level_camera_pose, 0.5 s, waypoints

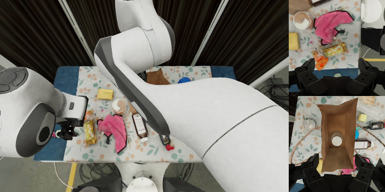R -27 541 326, 0 100 0, 27 0 -96, 70. L -262 583 138, 0 100 -2, -5 -2 -100, 85. Camera 880, -1 92 39, 100 1 0
R493635331500600500527500404070 L434646285500600498495498400085

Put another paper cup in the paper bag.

R544637339500600499528499404070
